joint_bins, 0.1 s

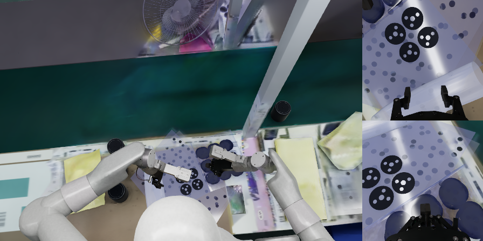R joints 1 41 -22 -96 6 18 55, 368 -124 25, 22 71 -67, 96 -29 0, 0. L joints -54 37 74 -107 12 43 -77, 323 65 81, -6 -22 -97, -94 33 -2, 54. Camera 33 -3 1293, 40 -2 -92, -9 -100 -2

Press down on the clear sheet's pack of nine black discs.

128 128 128 128 128 128 128 0 117 120 141 132 123 133 132 193
